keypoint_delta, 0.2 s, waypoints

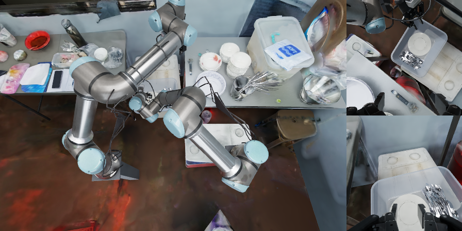R -223 1152 659, 3 75 67, 99 8 -13, 39. L 13 819 765, 0 100 0, -61 0 79, 87. Camera 1076, -1 92 38, 100 1 0

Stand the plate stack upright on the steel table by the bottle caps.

R427577495475462524485460542 L499500499498501504505500498
